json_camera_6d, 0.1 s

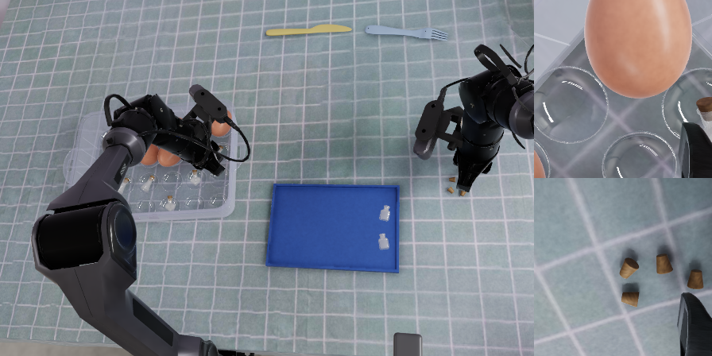R 335 -19 860, 22 41 89, 41 -86 29, 13. L -99 -41 967, 38 22 90, 66 62 -43, 17. Camera 863, -21 -38 -90
{"right": {"position": [0.335, -0.019, 0.860], "rotation": [-0.886, -0.298, 0.355, 0.409, -0.864, 0.294], "gripper": 0.013}, "left": {"position": [-0.099, -0.041, 0.967], "rotation": [0.648, -0.756, -0.092, 0.660, 0.617, -0.428], "gripper": 0.017}}

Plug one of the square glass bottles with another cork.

{"right": {"position": [0.333, -0.016, 0.863], "rotation": [-0.880, -0.312, 0.357, 0.421, -0.862, 0.284], "gripper": 0.013}, "left": {"position": [-0.099, -0.041, 0.967], "rotation": [0.649, -0.755, -0.092, 0.659, 0.618, -0.429], "gripper": 0.011}}
